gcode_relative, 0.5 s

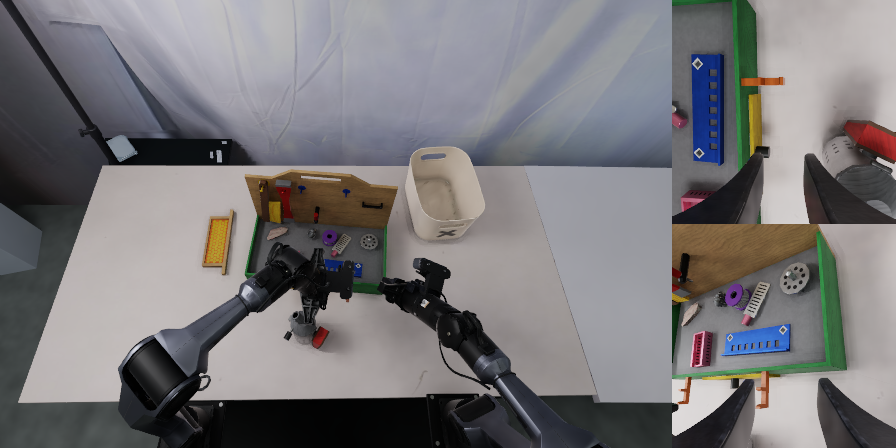R 275 -156 173, 61 37 -70, -10 -84 -53, 39. L 265 7 160, 10 -23 -97, -98 13 -13, 26. Camera -7 -1 988, 48 -3 -88, -2 -100 2

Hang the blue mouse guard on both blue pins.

T1 G91 G1 X-2.7 Y-4.4 Z0.8 A-0.6 B-0.4 C0.1 S40.3
T2 G91 G1 X57.5 Y0.3 Z-16.9 A-1.8 B3.3 C0.8 S24.4
